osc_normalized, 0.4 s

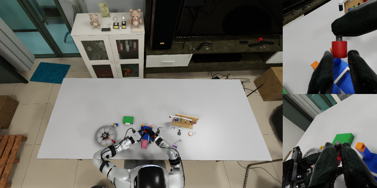R 309 -10 157, 75 65 -15, 40 -62 -68, 7. L 302 15 132, 59 -78 -21, -81 -56 -18, 18. Camera 28 42 1169, 49 -1 -87, -1 -100 0

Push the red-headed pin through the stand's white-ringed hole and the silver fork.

[0.007, -0.004, 0.005, -0.003, 0.006, -0.011, 0.47, -0.001, 0.002, -0.006, 0.003, 0.001, 0.004, 1.00]
